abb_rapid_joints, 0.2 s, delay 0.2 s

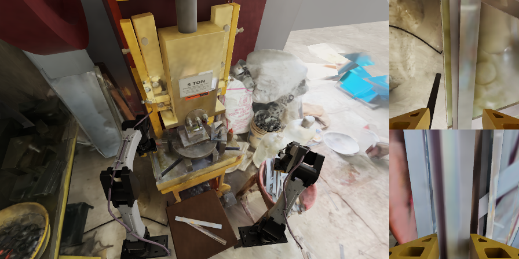R joints -38 136 90 -42 0 -13, 338 -537 637, 2 -1 -100, -42 -91 0, 21. L joints -3 117 115 -84 0 -17, 407 253 879, 8 -1 -100, 25 -97 3, 38. Camera -64 29 1603, 64 -4 -77, -9 -100 -3
T_ROB_R: MoveAbsJ [-38.0,136.1,89.8,-42.4,0.4,-13.4], vmax, fine, tool0;
T_ROB_R: g_MoveTo 20.8;
T_ROB_L: MoveAbsJ [-3.3,117.0,115.2,-83.6,0.4,-17.2], vmax, fine, tool0;
T_ROB_L: g_MoveTo 38.1;

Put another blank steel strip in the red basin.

T_ROB_R: MoveAbsJ [-42.3,149.4,105.5,-46.7,0.4,-18.2], vmax, fine, tool0;
T_ROB_R: g_MoveTo 0.0;
T_ROB_L: g_MoveTo 38.3;
